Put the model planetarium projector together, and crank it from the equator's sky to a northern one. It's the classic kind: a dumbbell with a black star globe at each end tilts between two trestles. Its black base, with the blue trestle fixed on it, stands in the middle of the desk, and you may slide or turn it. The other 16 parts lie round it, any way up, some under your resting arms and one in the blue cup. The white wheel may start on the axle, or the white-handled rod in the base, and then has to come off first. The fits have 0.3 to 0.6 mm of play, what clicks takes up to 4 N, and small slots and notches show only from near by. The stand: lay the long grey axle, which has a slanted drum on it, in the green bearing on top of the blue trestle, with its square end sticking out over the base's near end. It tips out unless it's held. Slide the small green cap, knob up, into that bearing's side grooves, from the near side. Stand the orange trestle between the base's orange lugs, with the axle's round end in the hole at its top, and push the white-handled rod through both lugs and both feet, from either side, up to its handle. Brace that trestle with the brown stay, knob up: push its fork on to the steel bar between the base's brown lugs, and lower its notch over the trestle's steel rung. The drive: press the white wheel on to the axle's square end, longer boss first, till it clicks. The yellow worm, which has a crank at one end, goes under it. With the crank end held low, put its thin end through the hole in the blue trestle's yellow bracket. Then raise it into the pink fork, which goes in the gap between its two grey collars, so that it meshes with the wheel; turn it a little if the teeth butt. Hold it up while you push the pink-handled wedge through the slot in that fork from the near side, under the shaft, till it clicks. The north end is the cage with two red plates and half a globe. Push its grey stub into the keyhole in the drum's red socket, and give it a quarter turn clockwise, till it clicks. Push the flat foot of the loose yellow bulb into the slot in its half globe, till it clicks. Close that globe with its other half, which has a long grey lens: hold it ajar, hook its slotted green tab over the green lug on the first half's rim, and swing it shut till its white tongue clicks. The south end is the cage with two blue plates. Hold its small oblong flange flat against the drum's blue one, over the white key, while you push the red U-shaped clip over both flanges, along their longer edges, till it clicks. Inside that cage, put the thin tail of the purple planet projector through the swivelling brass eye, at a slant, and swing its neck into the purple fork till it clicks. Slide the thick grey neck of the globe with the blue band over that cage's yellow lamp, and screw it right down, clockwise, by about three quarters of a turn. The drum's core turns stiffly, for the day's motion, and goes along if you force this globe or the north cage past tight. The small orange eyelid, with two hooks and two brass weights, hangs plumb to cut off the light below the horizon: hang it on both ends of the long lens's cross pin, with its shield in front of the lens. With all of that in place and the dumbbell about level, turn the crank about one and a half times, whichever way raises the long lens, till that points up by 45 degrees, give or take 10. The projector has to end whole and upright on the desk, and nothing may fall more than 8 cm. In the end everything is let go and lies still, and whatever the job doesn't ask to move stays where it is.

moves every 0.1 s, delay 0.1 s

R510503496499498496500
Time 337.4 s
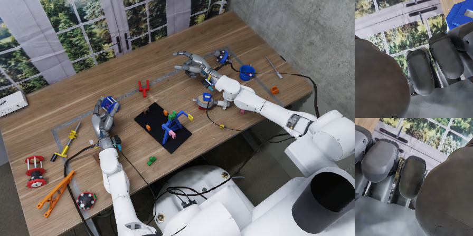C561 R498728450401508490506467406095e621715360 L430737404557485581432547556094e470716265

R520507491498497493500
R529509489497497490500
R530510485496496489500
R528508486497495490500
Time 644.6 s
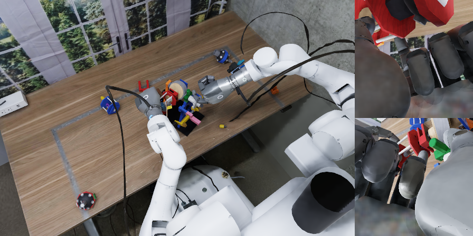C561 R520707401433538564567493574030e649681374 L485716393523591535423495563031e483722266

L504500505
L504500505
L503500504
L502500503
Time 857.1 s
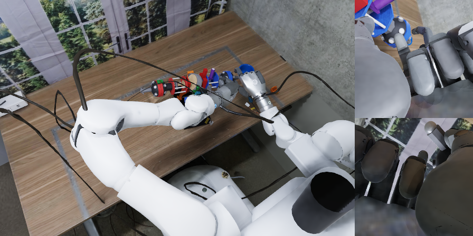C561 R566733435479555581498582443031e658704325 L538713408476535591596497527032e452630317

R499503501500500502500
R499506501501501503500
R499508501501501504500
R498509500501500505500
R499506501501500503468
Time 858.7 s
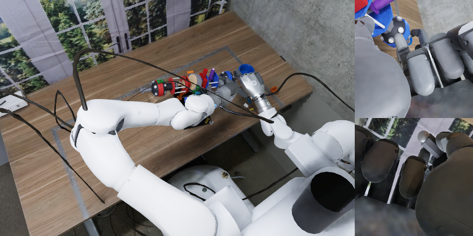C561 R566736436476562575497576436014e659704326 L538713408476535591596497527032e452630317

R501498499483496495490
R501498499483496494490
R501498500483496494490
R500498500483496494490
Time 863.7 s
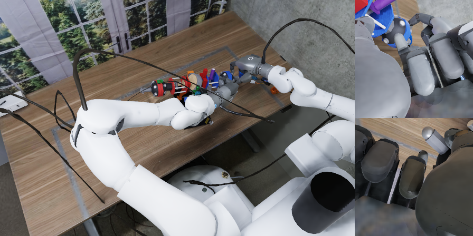C561 R565734437483595524517527405030e667685343 L538713408476535591596497527033e452630317

R501506494516504505500
R499506494516504505500
R499506494515504505500
R500507496515504505500
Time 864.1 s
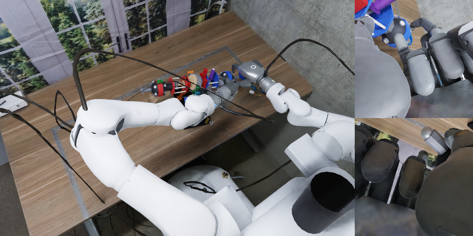C561 R565734436479584549509552415030e667691334 L538713408476535591596497527033e452630317

R500506497516504505500
R500506497517504505500
R500506497517504505500
R500507498516504505500
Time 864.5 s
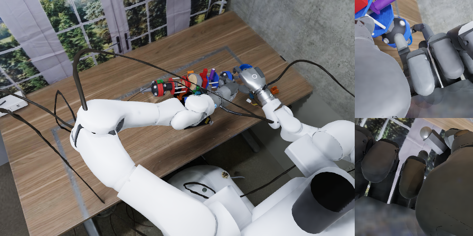C561 R565734435476567570499572431030e662700328 L538713408476535591596497527033e452630317

R500506499516504505500
R500505500517504505500
R500504500517504505500
R499505500509503503468
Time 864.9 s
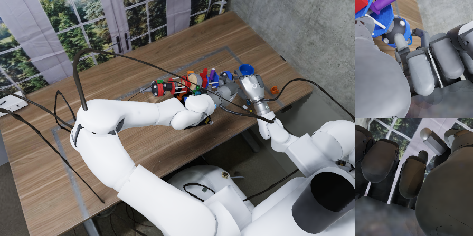C561 R566735435476542588488588455030e652710323 L538713408476535591596497527033e452630317

R499504501502501501468
R500500501500500500488
R500501500500500500488
R500501500500500500488
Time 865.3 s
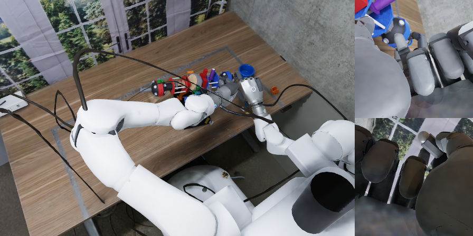C561 R565735435477540589487589456014e649712323 L538713408476535591596497527033e452630317

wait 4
R500500500493498497490
R500500500485496495490
R501498499483496495490
R501497499483496495490
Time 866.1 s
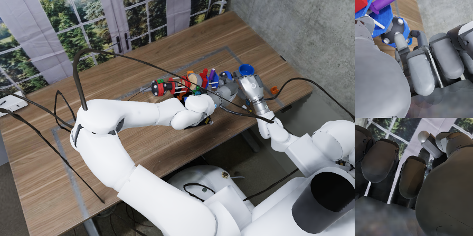C561 R565736435476556579494581441014e656706325 L538713408476535591596497527033e452630317

R501497499482496495490
R501497499482496494490
R501497499483496494490
R501497500483496495490
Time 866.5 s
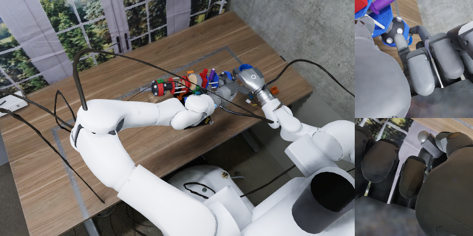C561 R565736435477574563502565424013e663697330 L538713408476535591596497527033e452630317

R501498500483496495490
R501497500483496494490
R501497500483496494490
R501497501483496494490
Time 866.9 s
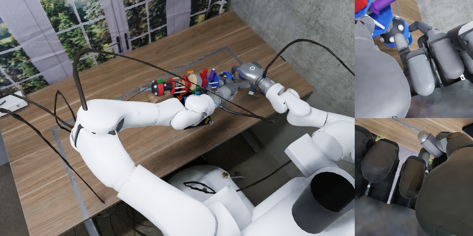C561 R565736435480589541511543411013e667689337 L538713408476535591596497527033e452630317

R501498501483496494490
R500498501483496494490
R500498502483496494490
R500499502483496495490
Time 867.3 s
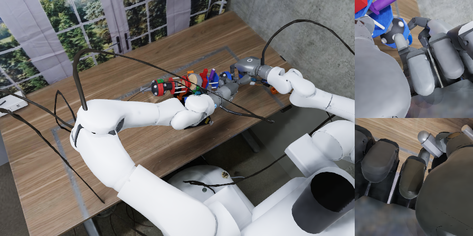C561 R565735435486598515519518404013e667683346 L538713408476535591596497527033e452630317

R501499502483496495490
R501499501483496494490
R500499501482496494490
R500500502482496494490
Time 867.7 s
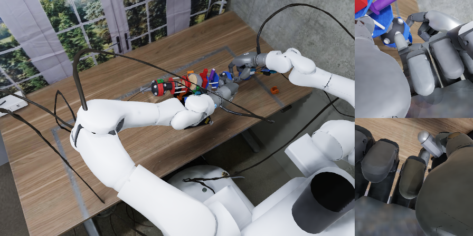C561 R565735435493599490525492404013e663676358 L538713408476535591596497527033e452630317

R500500502486497495490e484499523
R501500501490498496490e486512515
R499502501491499497490
R500501501491498497490
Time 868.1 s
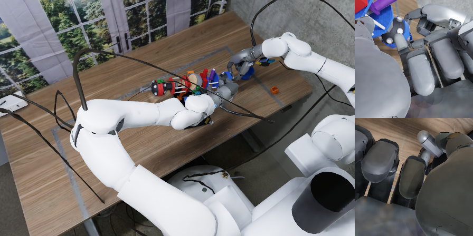C561 R565735435499596471528472408013e657674367 L538713408476535591596497527033e452630317

R500501501491498497490e485510513
R500501501491498497490e484514512
R500501501491498497490
R500500501491498497490
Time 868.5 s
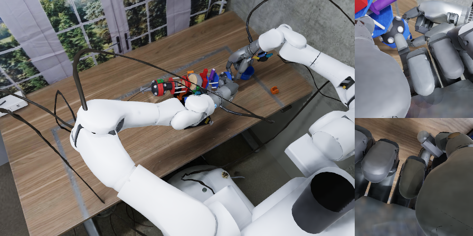C561 R565735435505590457530458414013e650677374 L538713408476535591596497527033e452630317

R500501501491498497490
R500501501491498497490
R500501501492498497490
R500501501492498497490e487491515
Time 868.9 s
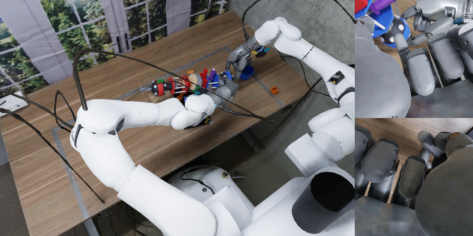C561 R565735435509585447531447421013e645678379 L538713408476535591596497527033e452630317

R500501500495499498490e493489510
hold
hold
hold
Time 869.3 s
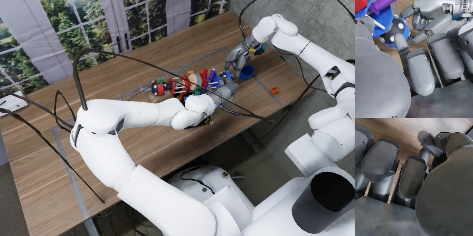C561 R564735435511581443531443424013e641676382 L538713408476535591596497527033e452630317

hold
R501501500496500499490
R501501500493499498490
R501501501492498497490
R500500500500500500490
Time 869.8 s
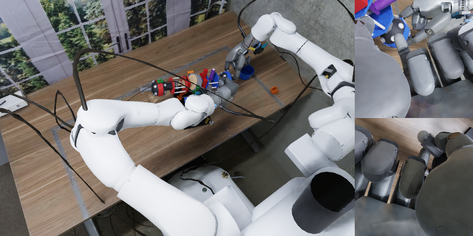C561 R565735435513576437530436429013e639676384 L538713408476535591596497527033e452630317

R500500500500500500490
hold
hold
hold
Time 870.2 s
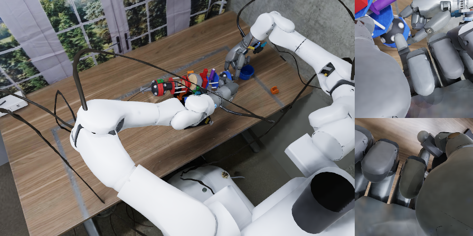C561 R565735436513577437530436429013e638675385 L538713408476535591596497527033e452630317

hold
R500500500496499499490
R500500500493498497490
R500501500491498497490
R500501500491498497490
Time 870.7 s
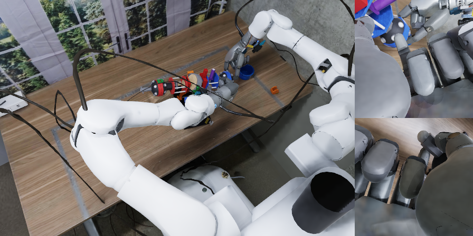C561 R564735436516572432530431434013e634672388 L538713408476535591596497527033e452630317

R500501500491498497490
R500501500491498496490
R501501499494499497490
hold
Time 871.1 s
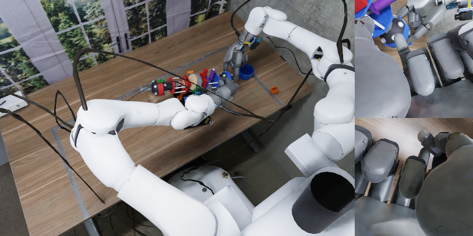C561 R564735436520562424529422444012e628664394 L538713408476535591596497527033e452630317

hold
hold
hold
R500501499500499500521
R500501499500499500521
